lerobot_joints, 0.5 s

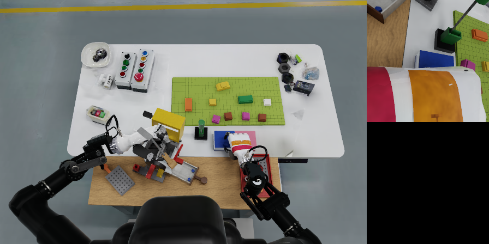R joints 9 -20 53 94 -129 3 -25, 438 -178 55, 24 65 -72, 93 5 36, 34, tips -71 109 181, -80 172 201, -69 120 145, -87 120 134, -108 124 127. L joints -52 45 -21 -93 54 -10 -44, 289 43 346, -73 -68 6, 66 -69 30, 16, tips -1 144 169, 5 186 182, 17 144 132, 32 153 122, 53 161 116. Camera 19 -29 1207, 41 2 -91, 2 -100 -2
{"right_j1.pos": 9.0, "right_j2.pos": -19.9, "right_j3.pos": 53.5, "right_j4.pos": 94.0, "right_j5.pos": -128.8, "right_j6.pos": 2.8, "right_j7.pos": -25.1, "right_grip.pos": 36, "right_thumb_x.pos": -71.1, "right_thumb_y.pos": 109.4, "right_thumb_z.pos": 181.4, "right_index_x.pos": -80.2, "right_index_y.pos": 172.0, "right_index_z.pos": 200.7, "right_middle_x.pos": -69.2, "right_middle_y.pos": 120.0, "right_middle_z.pos": 144.6, "right_ring_x.pos": -87.2, "right_ring_y.pos": 119.6, "right_ring_z.pos": 134.3, "right_little_x.pos": -108.0, "right_little_y.pos": 124.3, "right_little_z.pos": 126.6, "left_j1.pos": -51.9, "left_j2.pos": 45.3, "left_j3.pos": -20.7, "left_j4.pos": -93.3, "left_j5.pos": 54.1, "left_j6.pos": -10.2, "left_j7.pos": -43.8, "left_grip.pos": 17, "left_thumb_x.pos": -0.8, "left_thumb_y.pos": 144.3, "left_thumb_z.pos": 169.3, "left_index_x.pos": 5.3, "left_index_y.pos": 186.2, "left_index_z.pos": 182.3, "left_middle_x.pos": 16.6, "left_middle_y.pos": 143.7, "left_middle_z.pos": 131.8, "left_ring_x.pos": 32.3, "left_ring_y.pos": 152.7, "left_ring_z.pos": 122.4, "left_little_x.pos": 53.1, "left_little_y.pos": 161.3, "left_little_z.pos": 116.1}

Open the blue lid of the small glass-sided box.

{"right_j1.pos": 9.0, "right_j2.pos": -19.9, "right_j3.pos": 53.5, "right_j4.pos": 94.0, "right_j5.pos": -128.8, "right_j6.pos": 2.8, "right_j7.pos": -25.1, "right_grip.pos": 43, "right_thumb_x.pos": -71.0, "right_thumb_y.pos": 109.9, "right_thumb_z.pos": 181.3, "right_index_x.pos": -80.1, "right_index_y.pos": 171.2, "right_index_z.pos": 200.6, "right_middle_x.pos": -69.2, "right_middle_y.pos": 119.9, "right_middle_z.pos": 144.6, "right_ring_x.pos": -87.2, "right_ring_y.pos": 119.6, "right_ring_z.pos": 134.3, "right_little_x.pos": -108.0, "right_little_y.pos": 124.3, "right_little_z.pos": 126.6, "left_j1.pos": -46.3, "left_j2.pos": 41.0, "left_j3.pos": -28.0, "left_j4.pos": -93.0, "left_j5.pos": 55.8, "left_j6.pos": -13.5, "left_j7.pos": -42.1, "left_grip.pos": 1, "left_thumb_x.pos": -0.8, "left_thumb_y.pos": 144.2, "left_thumb_z.pos": 169.3, "left_index_x.pos": 5.3, "left_index_y.pos": 186.1, "left_index_z.pos": 182.3, "left_middle_x.pos": 16.6, "left_middle_y.pos": 143.7, "left_middle_z.pos": 131.8, "left_ring_x.pos": 32.3, "left_ring_y.pos": 152.7, "left_ring_z.pos": 122.3, "left_little_x.pos": 53.1, "left_little_y.pos": 161.3, "left_little_z.pos": 116.1}
